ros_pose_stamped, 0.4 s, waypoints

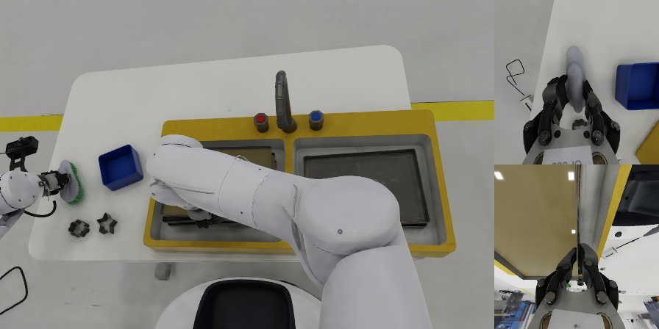R 386 12 91, 0 0 -100, -100 2 0, 2. L 500 442 53, 49 16 -86, 32 -95 0, 27. Camera 145 -211 867, 42 17 -89, 4 -98 -17
right_pose: {position: {x: 0.3862, y: 0.0123, z: 0.0906}, orientation: {x: -0.699, y: 0.716, z: 0.001, w: 0.001}}
right_gripper: {position: 0.0019}
left_pose: {position: {x: 0.5000, y: 0.4415, z: 0.0526}, orientation: {x: -0.951, y: -0.156, z: -0.265, w: 0.042}}
left_gripper: {position: 0.0266}

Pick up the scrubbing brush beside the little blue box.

right_pose: {position: {x: 0.3848, y: 0.0090, z: 0.1359}, orientation: {x: -0.726, y: 0.686, z: -0.001, w: 0.041}}
right_gripper: {position: 0.0000}
left_pose: {position: {x: 0.4863, y: 0.4404, z: 0.1024}, orientation: {x: -0.953, y: -0.157, z: -0.259, w: 0.027}}
left_gripper: {position: 0.0000}
